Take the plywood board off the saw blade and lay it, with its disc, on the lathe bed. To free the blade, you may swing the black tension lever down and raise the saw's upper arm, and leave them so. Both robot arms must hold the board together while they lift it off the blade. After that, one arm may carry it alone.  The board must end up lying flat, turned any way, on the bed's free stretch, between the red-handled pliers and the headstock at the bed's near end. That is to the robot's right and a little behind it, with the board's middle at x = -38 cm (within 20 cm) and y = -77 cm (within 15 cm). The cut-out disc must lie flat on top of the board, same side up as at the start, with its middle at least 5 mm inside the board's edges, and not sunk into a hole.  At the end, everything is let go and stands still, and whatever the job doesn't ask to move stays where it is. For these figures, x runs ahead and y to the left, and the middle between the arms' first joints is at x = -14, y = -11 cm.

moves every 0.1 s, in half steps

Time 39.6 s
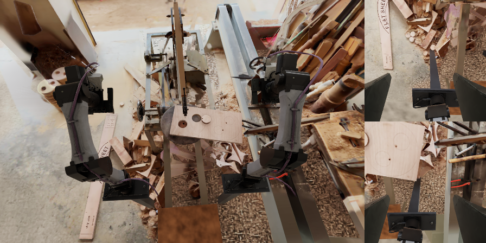C561 R581671370500587549600498504087 L406669359494588547600504505087

R506508498496496495500 L513502507498502494500
R511516496493492490500 L523506514498502486500
R521530493486484481500 L544510528496506474490
R529540491481478472500 L566508538497508463490
R536548489477474465500 L586504546498510454486
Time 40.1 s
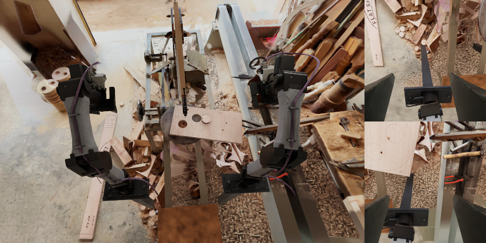C561 R584675369503590542599491511087 L411674363505591541600493504076

R541550489473470462500 L596500552500510448492
R539546492473468462500 L600498552500510446488
R537540492473464462500 L602496552499510444492
R536536493474462464500 L605494553501510443488
R536534493474462464500 L605492553501510443492
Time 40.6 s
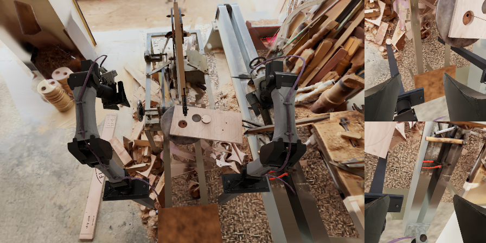C561 R589684366514595528592477531087 L425678371532588536594465501059

R534532496474462464495 L606492551499512442488
R530532495474462464495 L605496547496512440492
R528528495473460467500 L603496547496512440488
R526526496471460469500 L606498542493512439492
R525524499471460469500 L606502538489514438488
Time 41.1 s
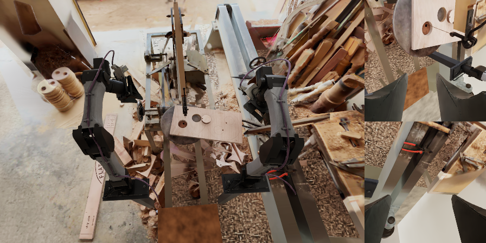C561 R594692363527595514575470559083 L443680384562571533576435496038

R523524499471460469500 L605504534485514440492
R519520500471458469500 L603504533483514438488
R517518501472458471500 L602502531483514438492
R514516504472458471500 L599500528483514438488
R514516504471458474500 L598500524479516440492
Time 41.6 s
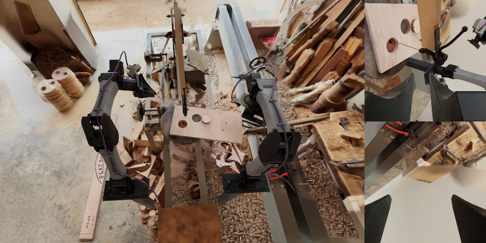C561 R595697362539592505552473581083 L460685395584547527550414492019

R510516505471458474495 L596498520475516439488
R509514508471458474495 L596500518473518439492
R505512509471458474500 L598502511465518442493
R503512510471458474500 L599504507457520444500
R501512510471456474500 L601508494449518459494
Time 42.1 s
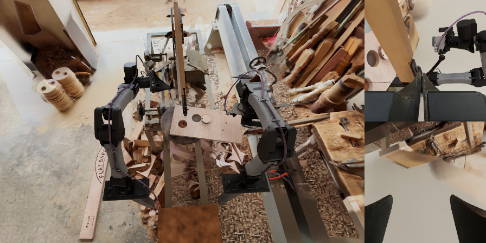C561 R595701362551586500526485595078 L478686406597512521516403480001

R499512511471456474500 L600518485439516473500
R497510511471456474500 L597516488452512486500
R494508514473456473500 L594510493467506494500
R490508516473456473500 L577494478479502498500
R488508516473456473500 L564472463493498498500
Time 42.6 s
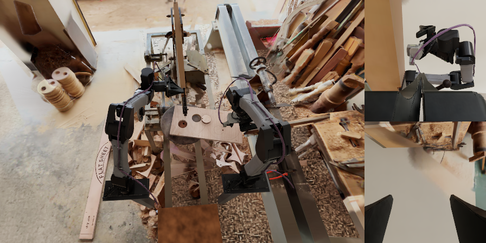C561 R592704363562579500498502600078 L496690402599508511508400503000

R486508515471456474495 L540446441
R484506516473456473495 L524422421
R480506517473456473500 L513404408508498498500
R476506518475456472500 L511404396511500496500
R474506519475456472500 L515430382509502495500
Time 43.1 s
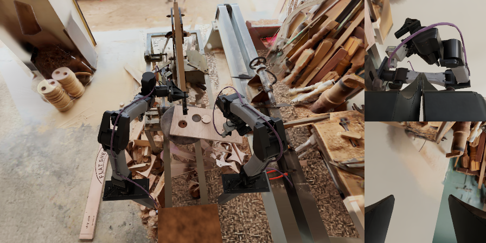C561 R587707365571570505472521594074 L499681387599509514509400505000

R474506517475456472500 L517456379505504496500
R469506516474456470500 L516488384
R467506515476456470500 L513508389
R463506516476454470500 L511532400
R461506514478454471500 L509550409
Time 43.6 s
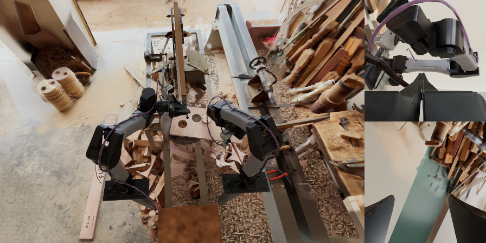C561 R580710367578561516453540578074 L501684365599508512508400503000

R459506515478454471495 L508570431
R458506513478454469495 L507580448
R453506511480454469500 L477564465
R450506509482454468500 L449556478
R448506508482454468500 L421534502496500501514
